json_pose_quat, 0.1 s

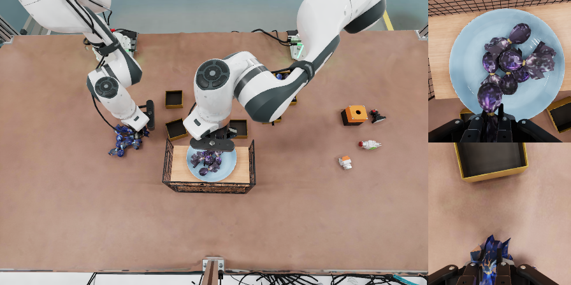R 442 -313 44, 1 -1 -100, 99 15 1, 18. L 550 26 228, 1 1 -100, -11 -99 -1, 15. Camera 825 29 934, -35 -2 -94, 0 100 -2
{"right": {"position": [0.442, -0.313, 0.044], "rotation": [0.006, 0.651, 0.759, -0.001], "gripper": 0.018}, "left": {"position": [0.550, 0.026, 0.228], "rotation": [0.005, -0.999, 0.053, -0.005], "gripper": 0.015}}

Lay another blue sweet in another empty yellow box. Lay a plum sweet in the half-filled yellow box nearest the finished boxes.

{"right": {"position": [0.435, -0.317, 0.087], "rotation": [0.000, 0.648, 0.762, -0.001], "gripper": 0.000}, "left": {"position": [0.548, 0.025, 0.262], "rotation": [0.001, -0.998, 0.058, 0.001], "gripper": 0.000}}
